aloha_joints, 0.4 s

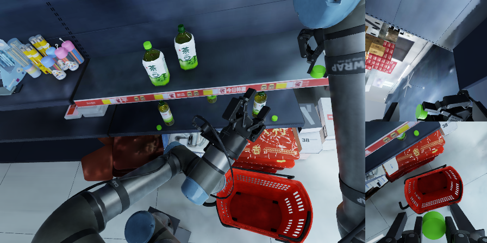R joints -54 -113 -19 -138 92 46, 499 -98 277, -1 0 -100, -18 -98 0, 31. L joints -108 -85 -133 56 87 -115, 424 14 224, 90 -32 31, -13 48 87, 87. Camera 71 0 674, 42 35 -83, 38 -91 -19
[-1.888, -1.477, -2.323, 0.971, 1.521, -2.003, 0.99, -0.936, -1.968, -0.338, -2.417, 1.603, 0.809, 0.35]

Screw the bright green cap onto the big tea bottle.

[-1.839, -1.499, -2.298, 0.925, 1.552, -1.809, 1.00, -0.936, -1.968, -0.338, -2.417, 1.603, 0.809, 0.00]
